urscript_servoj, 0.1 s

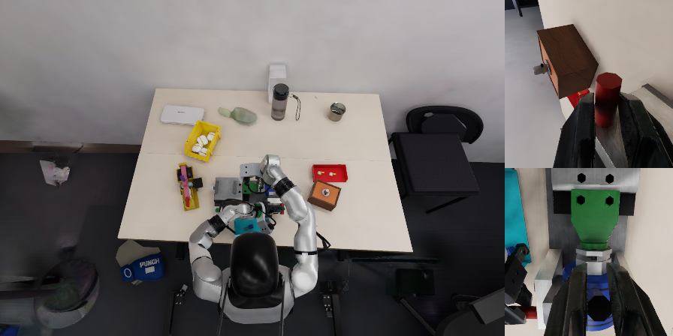R joints -118 -26 97 51 44 33 77, 362 -24 144, 1 26 -97, 100 -3 0, 15. L joints -60 27 -49 7 45 -31 -31, 264 -112 69, 12 -86 -49, 4 50 -86, 17. Camera 2 0 1058, 41 0 -91, -4 -100 -2
servoj([-2.0599, -0.4490, 1.6985, 0.8829, 0.7756, 0.5816, 1.3504]) # right
rq_move(208) # right
servoj([-1.0406, 0.4760, -0.8622, 0.1203, 0.7775, -0.5412, -0.5329]) # left
rq_move(202) # left

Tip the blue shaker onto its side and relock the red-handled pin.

servoj([-2.0491, -0.4473, 1.7047, 0.8851, 0.7752, 0.5993, 1.3399]) # right
rq_move(255) # right
servoj([-1.0569, 0.4690, -0.8606, 0.1640, 0.7763, -0.5658, -0.5130]) # left
rq_move(248) # left
